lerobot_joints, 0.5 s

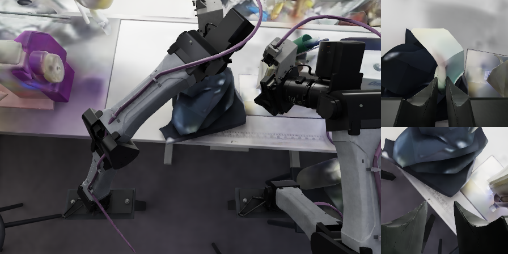R joints 3 64 79 -65 -31 -31, 246 -196 283, 53 55 -65, 71 -70 -1, 35. L joints -51 125 137 -63 -34 -48, 389 -81 256, 77 -5 -63, 9 -98 19, 10. Camera -26 -10 818, 33 -1 -94, -1 -100 0
{"right_j1.pos": 2.6, "right_j2.pos": 64.1, "right_j3.pos": 79.0, "right_j4.pos": -64.5, "right_j5.pos": -31.4, "right_j6.pos": -30.8, "right_grip.pos": 40, "left_j1.pos": -51.0, "left_j2.pos": 124.6, "left_j3.pos": 137.5, "left_j4.pos": -62.8, "left_j5.pos": -34.3, "left_j6.pos": -48.2, "left_grip.pos": 11}

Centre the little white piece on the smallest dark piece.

{"right_j1.pos": 2.6, "right_j2.pos": 64.1, "right_j3.pos": 79.0, "right_j4.pos": -64.5, "right_j5.pos": -31.4, "right_j6.pos": -30.8, "right_grip.pos": 40, "left_j1.pos": -47.9, "left_j2.pos": 127.5, "left_j3.pos": 137.9, "left_j4.pos": -69.9, "left_j5.pos": -27.6, "left_j6.pos": -51.6, "left_grip.pos": 0}
